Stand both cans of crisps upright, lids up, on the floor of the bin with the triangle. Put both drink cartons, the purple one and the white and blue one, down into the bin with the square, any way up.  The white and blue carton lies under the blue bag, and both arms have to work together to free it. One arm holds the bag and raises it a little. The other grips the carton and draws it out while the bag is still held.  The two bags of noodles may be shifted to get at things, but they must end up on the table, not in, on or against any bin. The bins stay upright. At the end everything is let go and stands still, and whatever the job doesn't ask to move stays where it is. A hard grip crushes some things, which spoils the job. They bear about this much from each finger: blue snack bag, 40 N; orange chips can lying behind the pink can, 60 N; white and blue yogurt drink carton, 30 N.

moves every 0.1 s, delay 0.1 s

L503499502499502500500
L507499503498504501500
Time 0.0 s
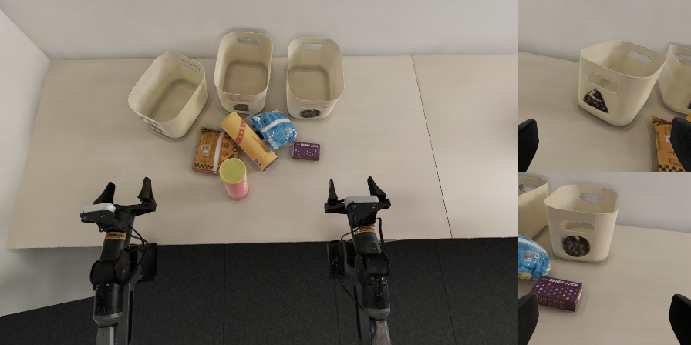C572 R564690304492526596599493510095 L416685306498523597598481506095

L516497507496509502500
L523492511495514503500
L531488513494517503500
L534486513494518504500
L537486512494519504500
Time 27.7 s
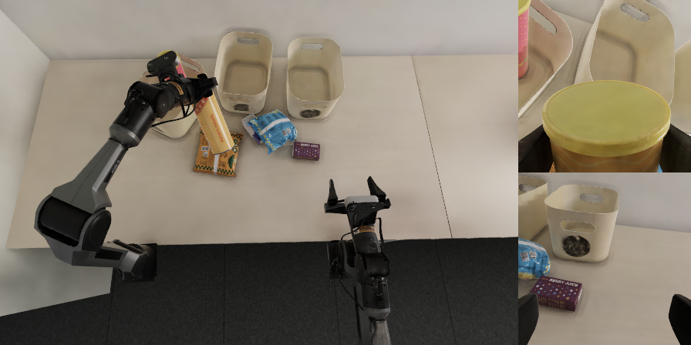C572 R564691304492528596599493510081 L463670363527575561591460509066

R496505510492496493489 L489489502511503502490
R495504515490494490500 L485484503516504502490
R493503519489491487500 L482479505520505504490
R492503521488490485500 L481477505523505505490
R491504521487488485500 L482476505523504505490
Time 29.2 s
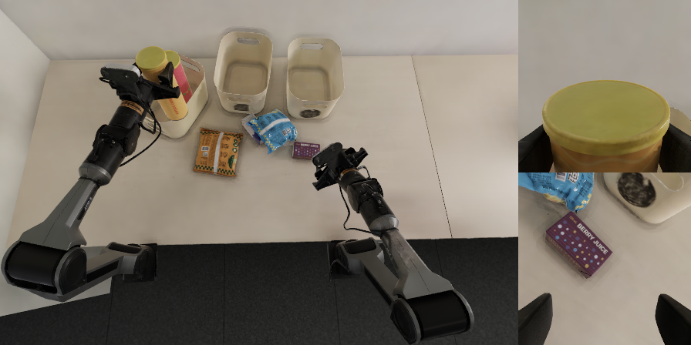C572 R555701323486581557574470560075 L438646371518515597598495482066

R489509513486487490500 L469508529506492503490
R491507510489489492500 L473513527502493501490
R491507509489489492500 L480520523502495501490
R490508509489489492500 L484527519502496500490
R490507508489490493500 L488529515502497499490
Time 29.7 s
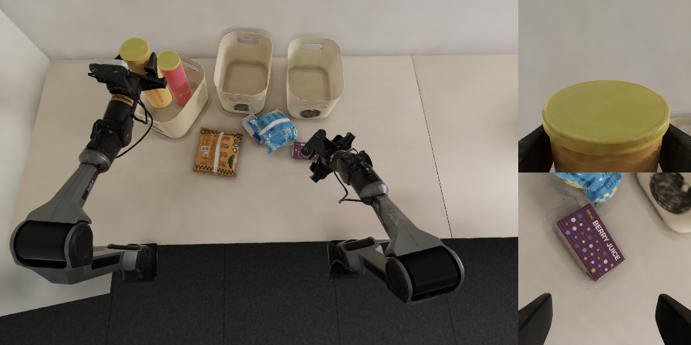C572 R552703328489590542560473575075 L427652380509511599600500491066

R491507508490489493500 L493537510
R492507507490489494500 L497542506
R491507507489489494500 L499545505
R493505505492492495500 L499534504
R492505505492492496500 L500534503
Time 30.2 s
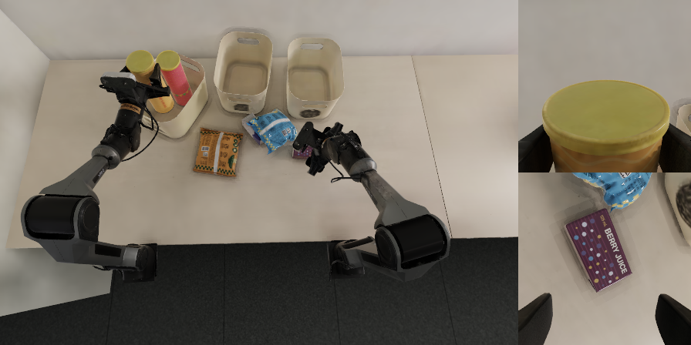C572 R549706332492595529547478586075 L425668382508512599600499492066

R491506505491491495500 L500537503
R491506506490490495500 L499541502
R492505504491492496500 L500536502
R491506505490490495500 L500530501
R490507505489489495500 L500525501
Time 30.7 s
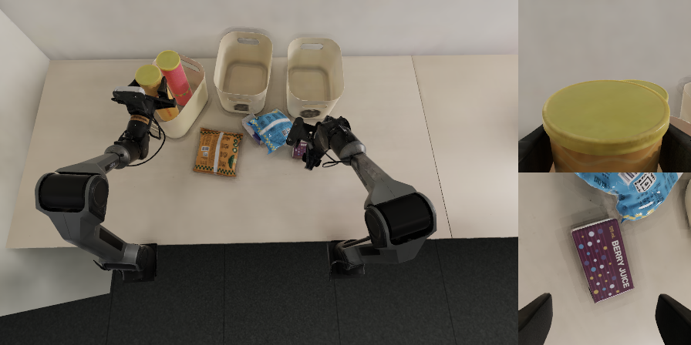C572 R546708336496599516535486593075 L425682382508511599600499492066

R490507506489489495500 L500524501
R492505502492492497500 L500518501
R492504502492493497500 L499511500
R492504502492492497500 L499505500
R491504502491492497500 L500504500
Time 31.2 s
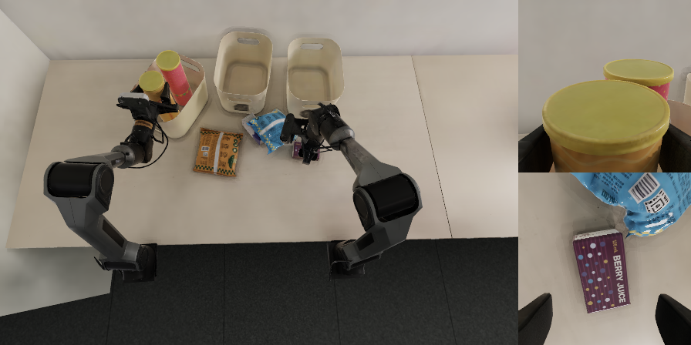C572 R542710340499600506523494597075 L425686382508510599600499492066

R492504502492492497500 L500505500
R493504501493494498500 L500505500
R493504501493494498500 L500504500
R493503501493494498500 L500503500
R494503500493494498500
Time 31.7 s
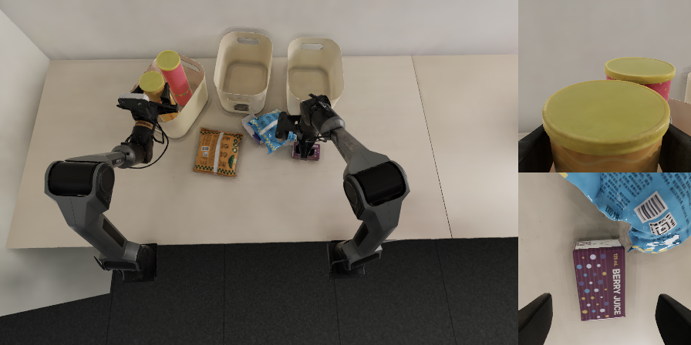C572 R540711342502600499516501599075 L425687382508511599600499493066

R496502498495496499500
R497501497497497499500
R497500497
R498500497
R499500497
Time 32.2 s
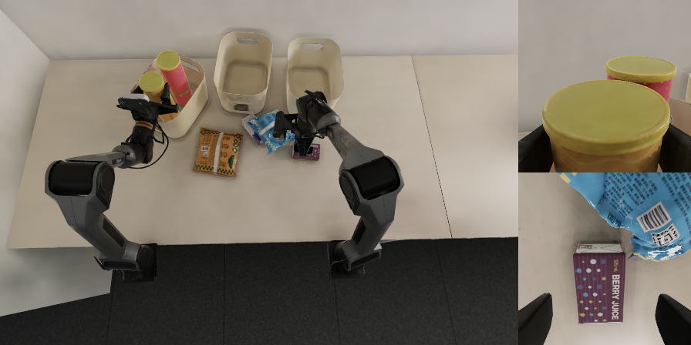C572 R539711342503600497513503599075 L425687382507511599600499493066

R499500497
R499500498
hold
hold
hold
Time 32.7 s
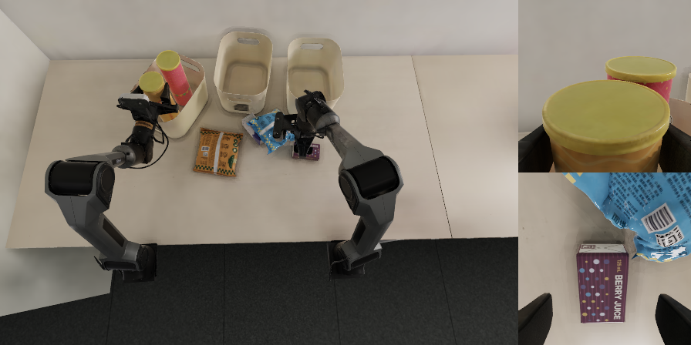C572 R539711341504600496512504599075 L425687382507511599600499493066

hold
R500507500 L500500500500500500529
R501513499 L500500500500500500529
R503527499499500501500 L500501500499500500519
R504539498 L500502500
